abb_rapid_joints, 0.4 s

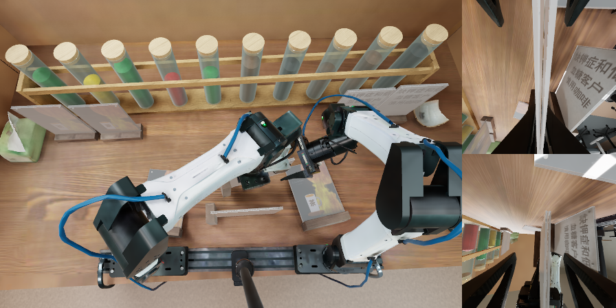R joints 1 107 60 -65 -55 61, 244 -114 108, -21 82 -53, -96 -27 -4, 71. L joints -53 108 90 -76 -1 23, 211 -14 143, -3 6 -100, -96 -27 1, 6. Camera 62 27 786, 31 -1 -95, -2 -100 0
T_ROB_R: MoveAbsJ [0.6,107.4,60.0,-65.2,-54.9,60.6], vmax, fine, tool0;
T_ROB_R: g_MoveTo 71.3;
T_ROB_L: MoveAbsJ [-53.0,108.4,90.5,-76.1,-1.2,23.0], vmax, fine, tool0;
T_ROB_L: g_MoveTo 5.9;

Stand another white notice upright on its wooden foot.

T_ROB_R: MoveAbsJ [1.1,107.5,58.3,-64.2,-55.9,62.6], vmax, fine, tool0;
T_ROB_R: g_MoveTo 31.4;
T_ROB_L: g_MoveTo 0.0;
